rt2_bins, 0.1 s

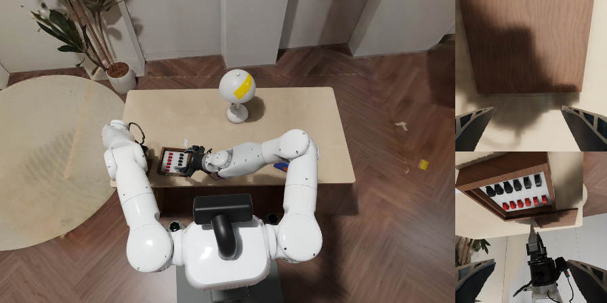R 433 176 145, 39 77 -50, -89 45 0, 83. L 534 404 41, 16 -3 -99, 18 98 0, 70. Camera -133 0 1251, 47 -3 -88, -6 -100 0

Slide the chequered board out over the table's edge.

0 128 128 128 128 128 128 2 128 129 126 128 129 130 46
